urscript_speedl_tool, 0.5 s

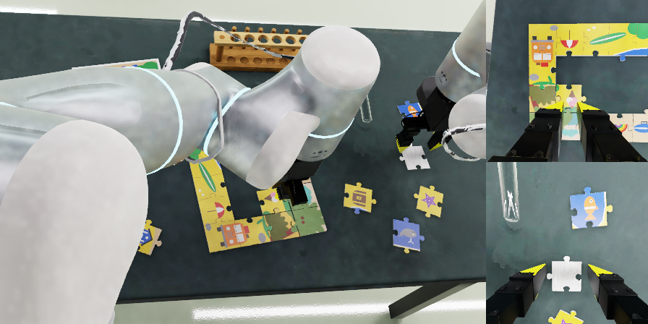R 496 825 538, 0 100 0, 99 0 16, 64. L 188 799 402, 0 100 0, -24 0 97, 17. Camera 850, 13 86 49, 99 -15 0

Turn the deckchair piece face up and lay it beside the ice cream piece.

speedl(in_tool([0.001, 0.002, 0.013, 0.00, 0.00, 0.00]), a=5) # right
rq_move(88) # right
speedl(in_tool([0.000, 0.000, 0.000, 0.00, 0.00, 0.00]), a=5) # left
rq_move(207) # left
